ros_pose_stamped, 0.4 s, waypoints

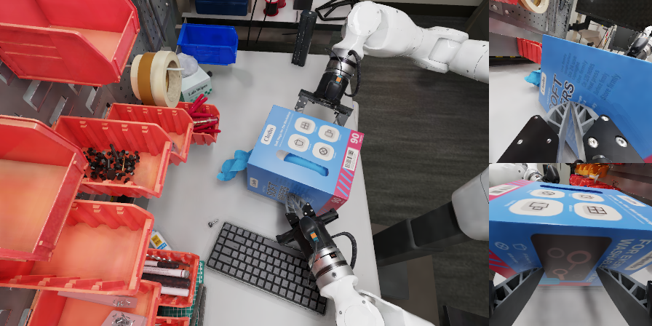R 485 -139 117, 28 75 -59, 95 -29 9, 79. L 534 50 103, 40 -88 -25, -85 -46 26, 0. Camera 623 288 731, 5 -45 -89, -99 -11 0
right_pose: {position: {x: 0.4850, y: -0.1394, z: 0.1167}, orientation: {x: -0.704, y: -0.548, z: -0.386, w: 0.236}}
right_gripper: {position: 0.0788}
left_pose: {position: {x: 0.5340, y: 0.0504, z: 0.1032}, orientation: {x: 0.717, y: -0.332, z: 0.466, w: 0.399}}
left_gripper: {position: 0.0000}

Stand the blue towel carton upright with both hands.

right_pose: {position: {x: 0.4603, y: -0.1277, z: 0.1580}, orientation: {x: -0.662, y: -0.581, z: -0.453, w: 0.136}}
left_pose: {position: {x: 0.5127, y: 0.0430, z: 0.1478}, orientation: {x: 0.692, y: -0.355, z: 0.470, w: 0.417}}
